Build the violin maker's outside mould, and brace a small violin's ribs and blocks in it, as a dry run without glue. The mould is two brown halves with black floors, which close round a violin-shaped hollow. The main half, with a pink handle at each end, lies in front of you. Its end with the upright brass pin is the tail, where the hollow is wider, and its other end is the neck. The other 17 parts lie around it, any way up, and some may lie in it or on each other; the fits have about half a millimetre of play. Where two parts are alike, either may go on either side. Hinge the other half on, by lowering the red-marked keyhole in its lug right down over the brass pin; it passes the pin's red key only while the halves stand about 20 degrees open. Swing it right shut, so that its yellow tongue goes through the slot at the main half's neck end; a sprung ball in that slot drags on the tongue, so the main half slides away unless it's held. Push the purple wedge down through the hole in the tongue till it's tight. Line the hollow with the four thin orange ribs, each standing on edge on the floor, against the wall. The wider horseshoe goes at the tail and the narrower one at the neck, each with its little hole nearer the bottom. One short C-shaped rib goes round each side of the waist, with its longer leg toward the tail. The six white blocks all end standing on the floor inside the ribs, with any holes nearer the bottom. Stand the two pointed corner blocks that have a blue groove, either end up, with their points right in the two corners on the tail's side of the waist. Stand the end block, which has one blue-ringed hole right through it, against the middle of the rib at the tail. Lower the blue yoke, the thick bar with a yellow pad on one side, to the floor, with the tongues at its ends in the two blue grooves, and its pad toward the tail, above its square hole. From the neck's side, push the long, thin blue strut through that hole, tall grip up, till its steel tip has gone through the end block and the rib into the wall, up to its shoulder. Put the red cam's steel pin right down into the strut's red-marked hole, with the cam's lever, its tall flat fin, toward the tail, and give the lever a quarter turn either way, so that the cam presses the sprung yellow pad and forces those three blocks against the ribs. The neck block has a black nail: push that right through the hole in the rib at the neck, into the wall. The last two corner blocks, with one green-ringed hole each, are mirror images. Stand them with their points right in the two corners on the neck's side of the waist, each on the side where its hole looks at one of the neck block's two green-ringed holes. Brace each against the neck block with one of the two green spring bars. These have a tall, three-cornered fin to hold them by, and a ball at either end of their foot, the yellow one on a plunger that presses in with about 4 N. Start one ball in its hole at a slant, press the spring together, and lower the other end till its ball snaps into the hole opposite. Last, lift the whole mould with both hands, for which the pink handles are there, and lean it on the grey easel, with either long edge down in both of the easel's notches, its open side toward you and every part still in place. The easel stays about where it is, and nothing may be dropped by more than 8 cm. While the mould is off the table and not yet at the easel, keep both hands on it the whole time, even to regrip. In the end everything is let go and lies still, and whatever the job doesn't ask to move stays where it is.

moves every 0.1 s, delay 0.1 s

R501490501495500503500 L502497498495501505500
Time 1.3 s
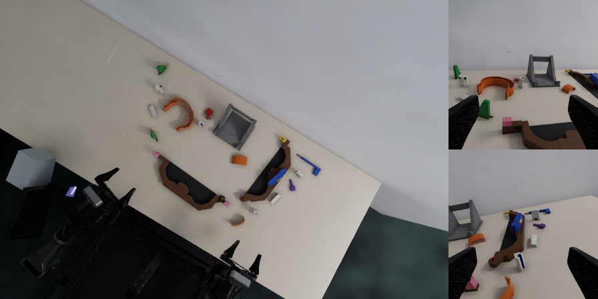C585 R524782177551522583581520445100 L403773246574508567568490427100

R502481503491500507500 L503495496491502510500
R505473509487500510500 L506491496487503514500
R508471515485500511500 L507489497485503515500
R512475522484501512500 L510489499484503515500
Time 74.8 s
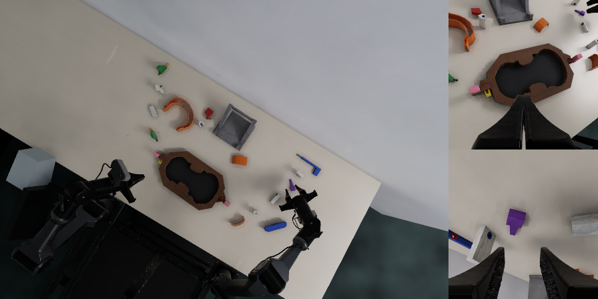C585 R572814233486580559409512461038 L422765248565574519552475418000

R505512494499509507500 L500502504
R504512495499509506500 L500502504
R504512495499509507500 L500502504
R505512495499509507500 L500501503
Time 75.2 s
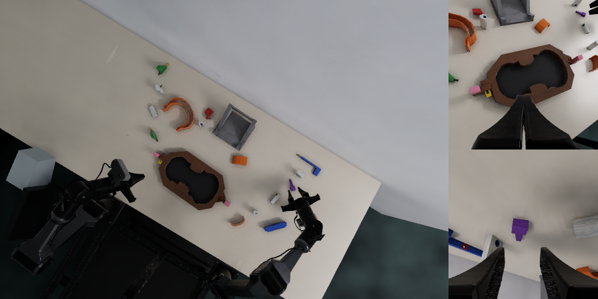C585 R575815231488579559405508470038 L422765248565573519553475419000

R505512495499509507500 L500501503
R504511496500508506500 L500501503
R502510498500506504500 L500501503
R500509499500504503500 L500501503
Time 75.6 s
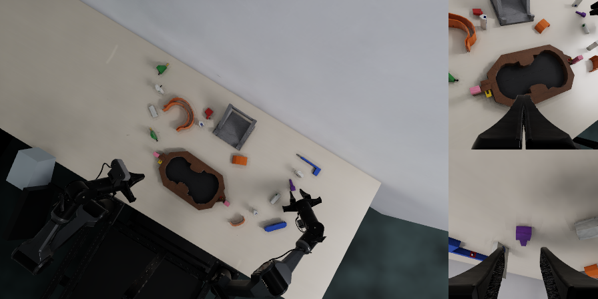C585 R576816229488579560403503477038 L422765248565573520553475419000

R498509500499502503500 L500501503
R498509499499502502500 L500501502
R498508500 L500502501
R498509500
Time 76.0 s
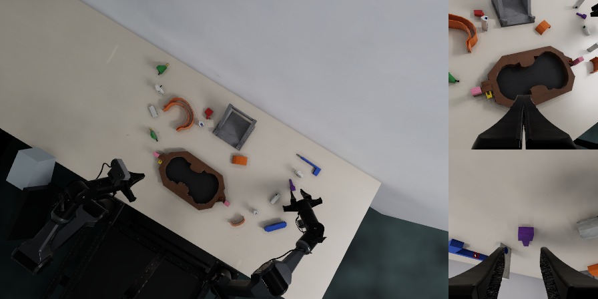C585 R577816229489579560402503479038 L423765249565573520553475419000

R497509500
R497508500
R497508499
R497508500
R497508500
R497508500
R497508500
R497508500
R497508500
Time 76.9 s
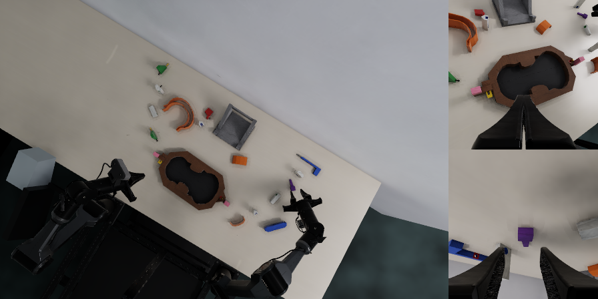C585 R577816229489579560402502480038 L422766249565573521554475419000

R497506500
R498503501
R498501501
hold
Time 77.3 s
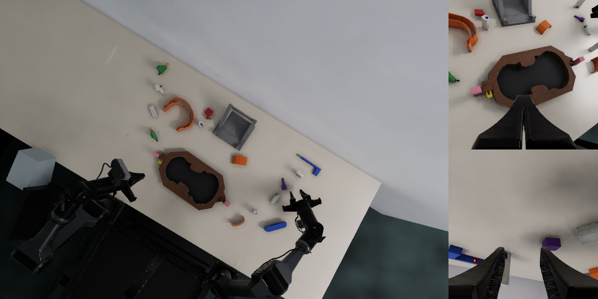C585 R577818229490580560402502481038 L422766249565573521554475419000

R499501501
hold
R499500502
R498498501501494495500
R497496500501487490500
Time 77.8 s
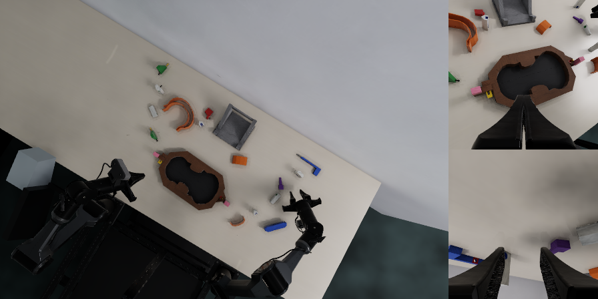C585 R577818229490580560402502480038 L422766249565573521554475419000

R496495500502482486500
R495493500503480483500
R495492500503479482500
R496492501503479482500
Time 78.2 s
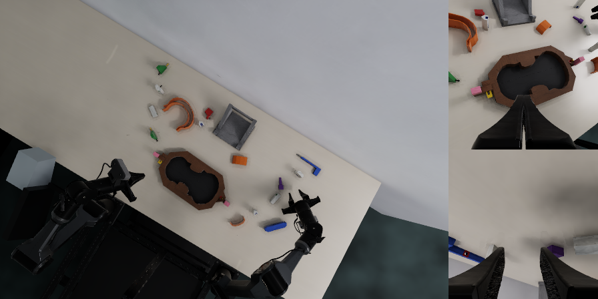C585 R576818228489580559408514464038 L422766249565573521554475419000

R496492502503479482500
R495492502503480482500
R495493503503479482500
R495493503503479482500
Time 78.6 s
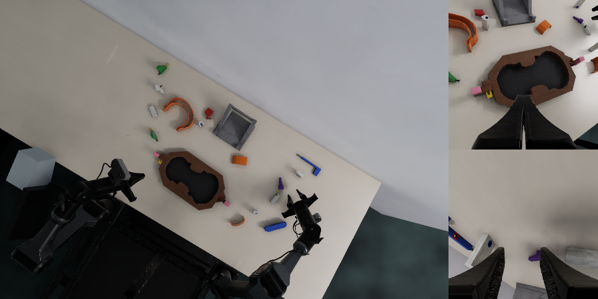C585 R575817227490580559422530446038 L422766249565573521554475419000

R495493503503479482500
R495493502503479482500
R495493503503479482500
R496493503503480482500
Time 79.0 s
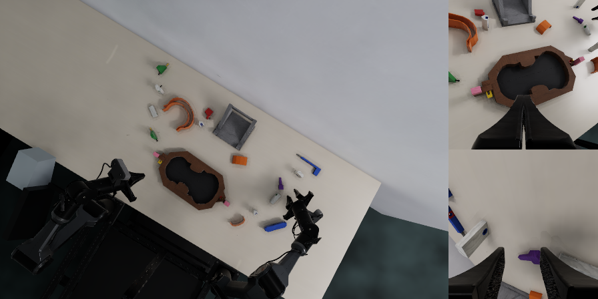C585 R574817227491580559442544431038 L422766249565573521554475419000

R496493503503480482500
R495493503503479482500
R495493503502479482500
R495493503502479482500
